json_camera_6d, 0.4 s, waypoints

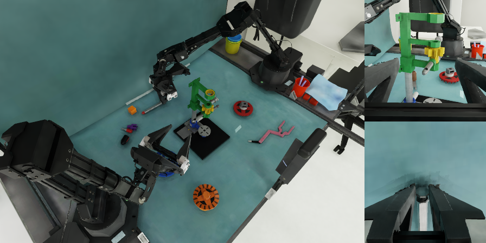R -86 -92 1081, -3 71 70, 60 58 -56, 13. L -12 38 730, 52 -77 37, 85 43 -32, 62. Camera 824, 0 -60 -80
{"right": {"position": [-0.086, -0.092, 1.081], "rotation": [0.802, -0.398, 0.445, 0.596, 0.575, -0.560], "gripper": 0.013}, "left": {"position": [-0.012, 0.038, 0.730], "rotation": [-0.087, -0.475, -0.876, 0.848, 0.426, -0.315], "gripper": 0.062}}

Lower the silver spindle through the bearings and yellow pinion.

{"right": {"position": [-0.087, -0.180, 0.965], "rotation": [0.562, -0.588, 0.582, 0.798, 0.570, -0.195], "gripper": 0.000}, "left": {"position": [-0.012, 0.037, 0.730], "rotation": [-0.086, -0.474, -0.876, 0.848, 0.427, -0.314], "gripper": 0.063}}
